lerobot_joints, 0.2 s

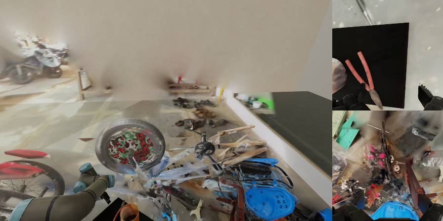R joints 45 -126 111 -95 -71 -42, 374 -362 432, 45 1 -89, -2 100 1, 88. L joints 131 -92 128 -118 -108 46, 240 586 101, 9 -31 -95, 6 95 -30, 85. Camera -113 -180 1201, 73 50 -46, 57 -82 0
{"right_j1.pos": 45.5, "right_j2.pos": -126.2, "right_j3.pos": 110.8, "right_j4.pos": -94.7, "right_j5.pos": -71.2, "right_j6.pos": -41.5, "right_grip.pos": 100, "left_j1.pos": 131.3, "left_j2.pos": -91.7, "left_j3.pos": 127.6, "left_j4.pos": -117.9, "left_j5.pos": -107.6, "left_j6.pos": 45.7, "left_grip.pos": 97}

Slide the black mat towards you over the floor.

{"done": true}
